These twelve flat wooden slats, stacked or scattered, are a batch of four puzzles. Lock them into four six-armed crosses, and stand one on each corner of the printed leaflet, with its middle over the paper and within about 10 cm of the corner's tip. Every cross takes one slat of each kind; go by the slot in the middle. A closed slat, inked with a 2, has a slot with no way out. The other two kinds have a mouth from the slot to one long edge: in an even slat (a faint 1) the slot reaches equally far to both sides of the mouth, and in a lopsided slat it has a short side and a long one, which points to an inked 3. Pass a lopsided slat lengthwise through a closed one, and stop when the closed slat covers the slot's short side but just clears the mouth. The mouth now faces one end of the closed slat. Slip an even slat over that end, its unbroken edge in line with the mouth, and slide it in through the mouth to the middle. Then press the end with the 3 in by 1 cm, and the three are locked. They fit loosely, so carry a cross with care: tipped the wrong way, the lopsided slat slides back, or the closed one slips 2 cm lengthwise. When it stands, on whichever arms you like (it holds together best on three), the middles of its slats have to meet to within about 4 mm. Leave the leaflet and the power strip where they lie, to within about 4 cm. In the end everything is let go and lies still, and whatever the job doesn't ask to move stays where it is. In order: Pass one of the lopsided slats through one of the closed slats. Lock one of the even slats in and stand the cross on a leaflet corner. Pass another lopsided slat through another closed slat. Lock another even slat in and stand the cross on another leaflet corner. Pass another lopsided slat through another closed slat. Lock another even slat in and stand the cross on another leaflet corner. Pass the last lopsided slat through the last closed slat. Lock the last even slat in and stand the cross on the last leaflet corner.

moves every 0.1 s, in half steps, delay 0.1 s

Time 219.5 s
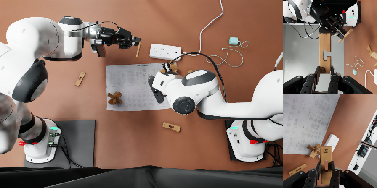C570 R532717357498571570455436563027e628605281 L500698383598503482497600500026e413616308

R444474485525462469490 L504488518502494494490
R442474485523464467490 L502488518502494496490
R440474485523466465490 L504488516502494496490
R438474485523466465490 L504490512502494496490
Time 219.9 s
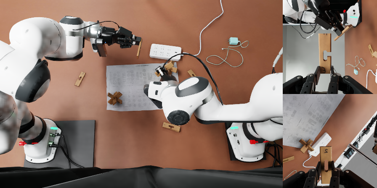C570 R527712356497561579435439545027e626605283 L501698384598502482498600500026e414617309

R436474484523466465490 L502494508
R436474484523468463490 L502498504
R434474484523470463490
R432474484523472463490
